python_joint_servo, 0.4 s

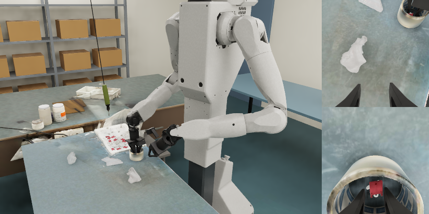R joints 27 -18 0 97 57 -13 66, 265 -297 30, 3 17 -99, 96 -26 -1, 23. L joints 10 33 -56 -100 -1 29 37, 360 -59 160, 6 -66 -75, -100 -9 -1, 34. Torso joints -65. Base. Head -55 55. Camera 1243 872 882, -67 -66 -34, -70 71 0
right.servo_j([0.475, -0.317, 0.003, 1.689, 1.002, -0.225, 1.159])
right.gripper.move(0.023)
left.servo_j([0.181, 0.580, -0.981, -1.746, -0.011, 0.505, 0.640])
left.gripper.move(0.034)
torso.move(-0.065)
base.move(0.000, 0.000, 0.000)
head.move(-0.960, 0.967)

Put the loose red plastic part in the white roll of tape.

right.servo_j([0.476, -0.315, 0.002, 1.705, 1.002, -0.225, 1.164])
